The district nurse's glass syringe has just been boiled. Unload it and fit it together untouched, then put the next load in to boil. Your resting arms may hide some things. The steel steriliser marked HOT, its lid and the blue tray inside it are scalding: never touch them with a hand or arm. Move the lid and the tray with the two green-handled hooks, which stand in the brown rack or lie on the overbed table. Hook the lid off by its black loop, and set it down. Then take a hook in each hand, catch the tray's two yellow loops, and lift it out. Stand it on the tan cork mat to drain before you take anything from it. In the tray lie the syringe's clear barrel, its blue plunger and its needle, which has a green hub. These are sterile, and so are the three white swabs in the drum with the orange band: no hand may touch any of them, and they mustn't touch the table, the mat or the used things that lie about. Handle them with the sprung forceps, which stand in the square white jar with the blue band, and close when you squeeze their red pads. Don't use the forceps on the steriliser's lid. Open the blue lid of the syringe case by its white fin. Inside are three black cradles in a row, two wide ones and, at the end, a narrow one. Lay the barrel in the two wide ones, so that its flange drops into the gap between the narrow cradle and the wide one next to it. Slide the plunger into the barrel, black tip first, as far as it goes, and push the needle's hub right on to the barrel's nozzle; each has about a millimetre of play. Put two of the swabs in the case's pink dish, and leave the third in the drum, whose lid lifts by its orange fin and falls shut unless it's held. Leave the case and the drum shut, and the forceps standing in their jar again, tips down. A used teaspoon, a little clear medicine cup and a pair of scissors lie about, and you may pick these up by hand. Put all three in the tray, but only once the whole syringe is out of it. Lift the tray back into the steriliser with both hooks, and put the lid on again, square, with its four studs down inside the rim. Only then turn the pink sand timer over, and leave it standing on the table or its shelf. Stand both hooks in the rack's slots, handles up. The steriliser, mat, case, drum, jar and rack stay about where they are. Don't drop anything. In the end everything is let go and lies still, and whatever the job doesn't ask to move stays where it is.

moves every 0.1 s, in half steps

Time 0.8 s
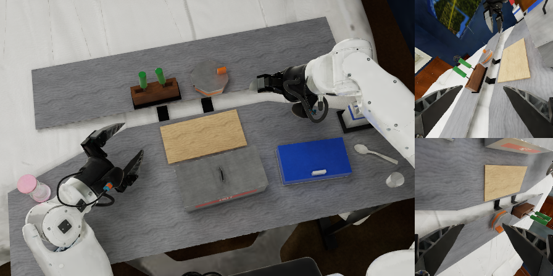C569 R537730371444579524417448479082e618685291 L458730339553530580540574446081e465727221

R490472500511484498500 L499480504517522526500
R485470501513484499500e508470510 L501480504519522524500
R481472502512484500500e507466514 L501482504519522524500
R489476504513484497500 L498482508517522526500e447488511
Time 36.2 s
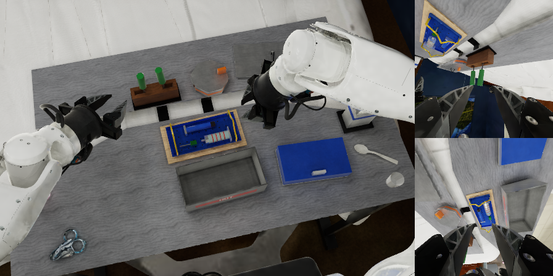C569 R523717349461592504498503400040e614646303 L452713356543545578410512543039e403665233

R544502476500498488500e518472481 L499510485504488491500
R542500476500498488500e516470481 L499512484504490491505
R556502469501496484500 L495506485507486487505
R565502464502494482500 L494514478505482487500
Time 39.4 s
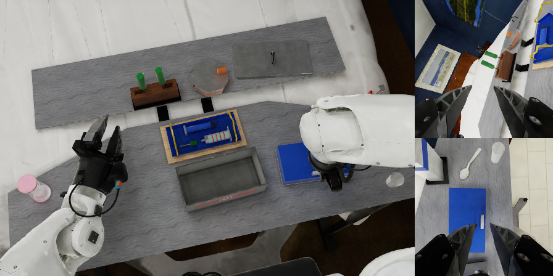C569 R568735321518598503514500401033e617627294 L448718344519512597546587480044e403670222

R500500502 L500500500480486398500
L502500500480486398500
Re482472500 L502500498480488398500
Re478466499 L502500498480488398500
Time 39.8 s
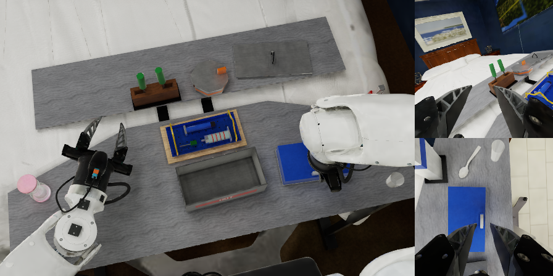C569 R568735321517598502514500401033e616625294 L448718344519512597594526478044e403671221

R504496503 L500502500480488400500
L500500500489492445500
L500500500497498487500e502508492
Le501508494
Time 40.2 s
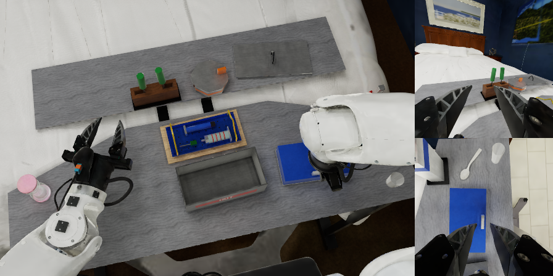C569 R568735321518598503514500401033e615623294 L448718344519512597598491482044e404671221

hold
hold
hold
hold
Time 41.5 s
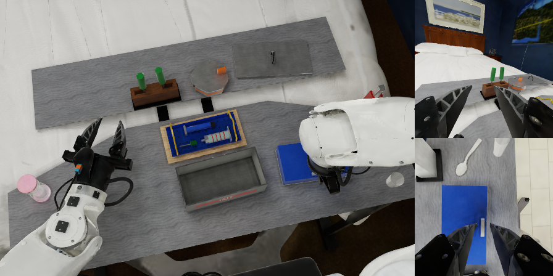C569 R569742321517598503514500401033e611624297 L448718344519512597598491482044e404672220

R506514501500502500468
R504506501500502500468
R502500502500502500482e494494501
R502500502500500500494e494494501
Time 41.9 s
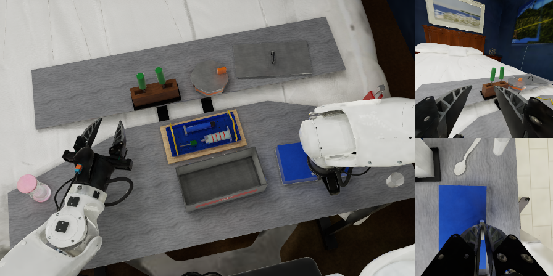C569 R569744321517598502514500401007e610624298 L448718344519512597598491482044e404672220

R502500502500500500494
R502500502500500500494
R501490506484500497494
R500478510468500495494
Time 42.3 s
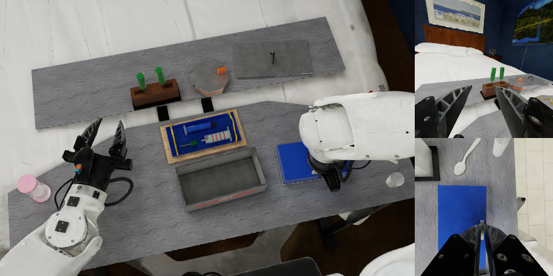C569 R570742322518598494514492401007e607623299 L448718344519512597598491482044e404672220

R499472516462500494494
R498474520463500492494
R497476524463500492494
R497478524463498492494
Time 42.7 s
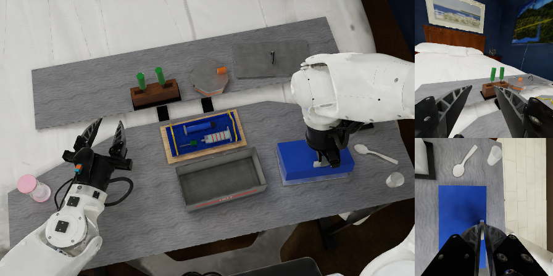C569 R569737325522592467513463408007e595622306 L448718344519512597598491482044e404672220

R497482526463498492494
R494482527462500494494
R491496525480500496514
R489510522496500497514e454510513
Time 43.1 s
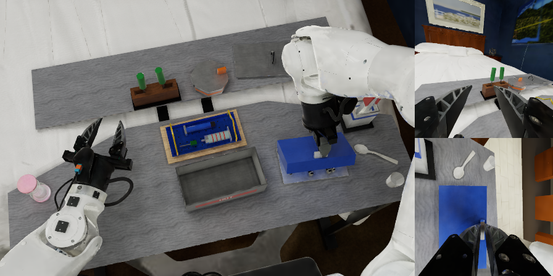C569 R568734329524583449511445417014e584628312 L448718344519512597598491482044e404672220

R488496528506498501511e465488501
R496478540512498500500
R493472552518498502500
R493476554518498502500
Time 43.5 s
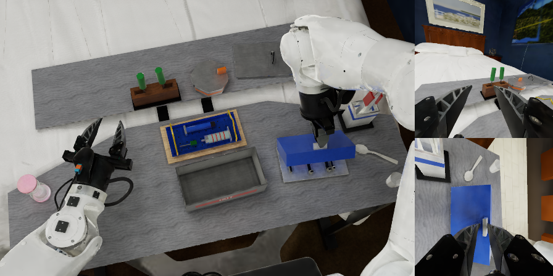C569 R567731336524586455511452413020e581626312 L448718344519512597598491482044e404672220

R493484556516498501500
R490490557516500503500e474492499
R491498553516500503500e473496501
R493502545514498501500
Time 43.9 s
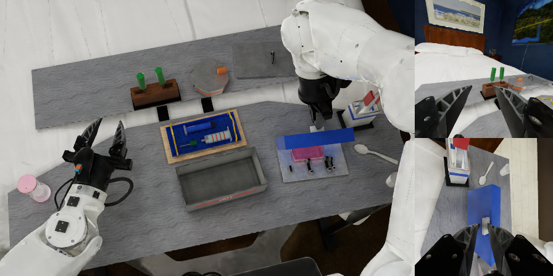C569 R566729347522591464512461409021e578625311 L448718344519512597598491482044e404672220

R495506534510498500500
R496506518
R497508514504498501500
R497508514504498501500
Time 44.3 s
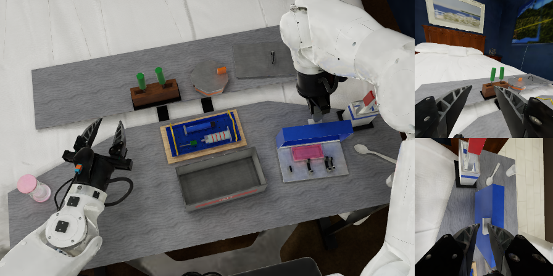C569 R565729351522592468512465407021e576625312 L448718344519512597598491482044e404672220

R497510514504498501500e484500501
R496510511504498501500e482500500
R498508510
R498506510504500501500
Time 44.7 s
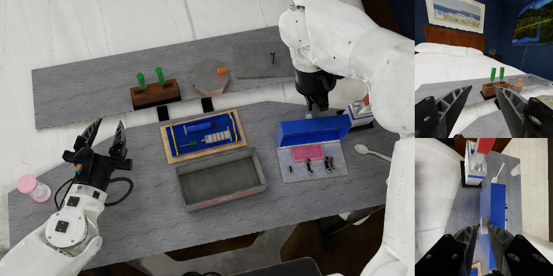C569 R565731354522593471513468406021e574626312 L448718344519512597598491482044e404672220

R498508510
R499504504
hold
hold
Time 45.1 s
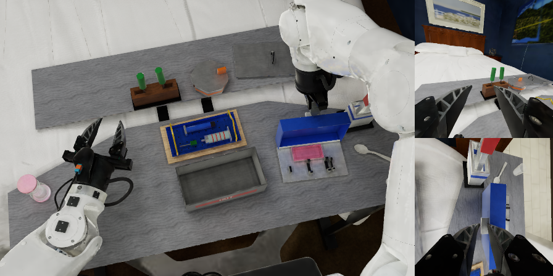C569 R565731355521594472513469406021e574626312 L448718344519512597598491482044e404672220

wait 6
R496486501504514499500
R491472506508530500500
R493462513512536500500
R499462516512538500500
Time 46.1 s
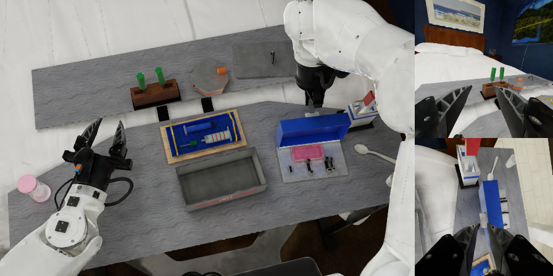C569 R563726356516595473493474404021e576623311 L448718344519512597598491482044e404672220

R503462513511536498500
R508464510513536499500
R519464508512536500500
R529462506510536500500
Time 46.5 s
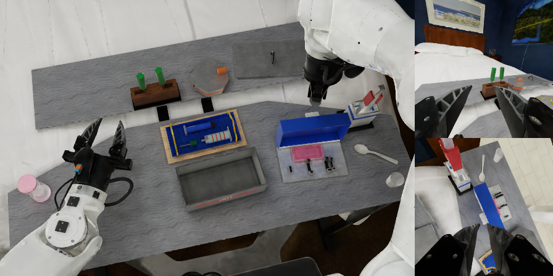C569 R565720357511597476467481407021e581618307 L448718344519512597598491482044e404672220

R538464506512538500500
R540466502512538500500
R545466501510538500500
R545466501510536500500e525468468
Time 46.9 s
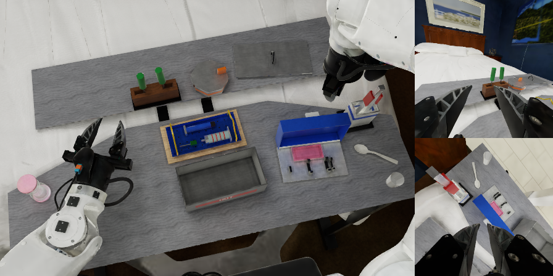C569 R573714357505598481443487419021e589613302 L448718344519512597598491482044e404672220

R545468501512536500500e517466467
R549468502513538497500
R547472502511538498500
R546476503510536500500
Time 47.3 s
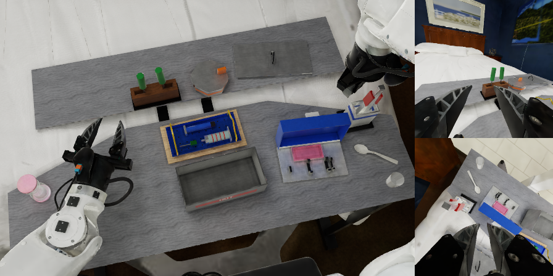C569 R582709357502599488423494436021e594608296 L448718344519512597598491482044e404672220

R548482506510536500508e505478475
R550486506510536500508e492476478
R552490507511534494514
R542496507509528498511
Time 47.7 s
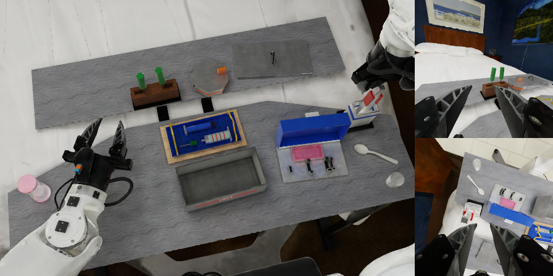C569 R591707359500600495410498457035e594605292 L448718344519512597598491482044e404672220

R532498505506522499506e483488494
R520498502504514499500e467486501
R520496504503510496510
R518498504502510498510
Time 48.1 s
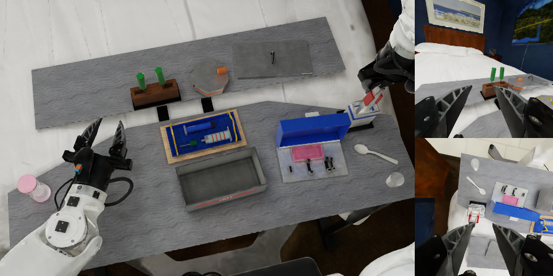C569 R595707359499600497406498467045e591603292 L448718344519512597598491482044e404672220

R521500506502510498506e470494506
R518500504502510498500e462492506
R520498504503510495500
R516498503505510497500
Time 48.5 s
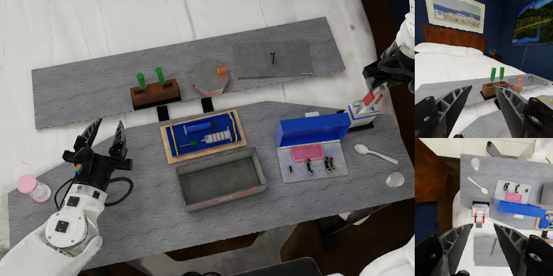C569 R598707360500600499403499474048e587603293 L448718344519512597598491482044e404672220

R514500503502508498500
R510498502e470498506
R505498503e470498508
R506496501
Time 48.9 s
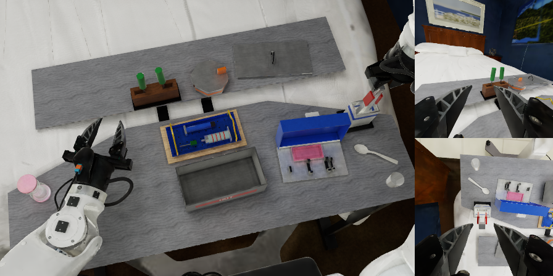C569 R600708360500600500403500477048e584602294 L448718344519512597598491482044e404672220

R502496502
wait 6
R500518500502504500500
R502538500502508500500
R502550492498506500500
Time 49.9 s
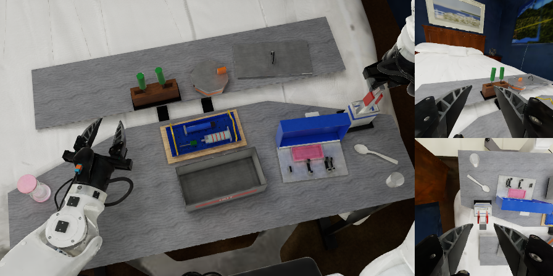C569 R600711361500600502402500479048e583603295 L448718344519512597598491482044e404672220

R502552492
R500534492e486514518
R497530493e487514516
R501530496
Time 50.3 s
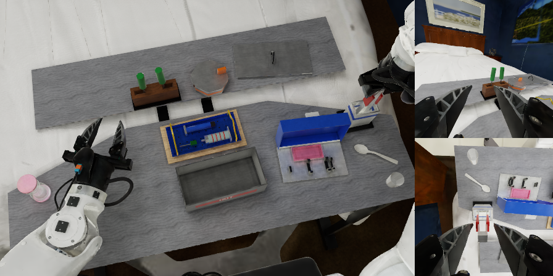C569 R600718361500600501402500480048e581606298 L448718344519512597598491482044e404672220

R501532496
R499520496
R498518498
R498518498
